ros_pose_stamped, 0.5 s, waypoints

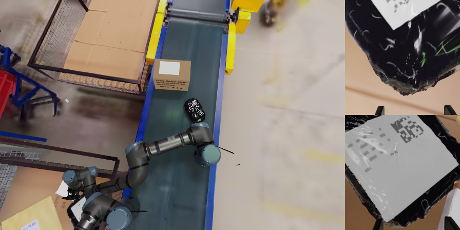R 273 614 222, -32 37 -87, 49 85 18, 65. L -85 805 153, 44 -16 -88, -43 -90 -5, 64. Camera 103 -99 1594, 22 -14 -97, -54 -84 0
right_pose: {position: {x: 0.2727, y: 0.6145, z: 0.2223}, orientation: {x: -0.227, y: -0.940, z: -0.148, w: 0.205}}
right_gripper: {position: 0.0650}
left_pose: {position: {x: -0.0846, y: 0.8054, z: 0.1526}, orientation: {x: 0.945, y: -0.220, z: 0.240, w: 0.030}}
left_gripper: {position: 0.0635}

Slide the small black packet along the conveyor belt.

right_pose: {position: {x: 0.3066, y: 0.6044, z: 0.2836}, orientation: {x: -0.179, y: -0.947, z: -0.161, w: 0.213}}
right_gripper: {position: 0.0642}
left_pose: {position: {x: -0.0898, y: 0.7920, z: 0.2246}, orientation: {x: 0.952, y: -0.191, z: 0.239, w: -0.004}}
left_gripper: {position: 0.0642}
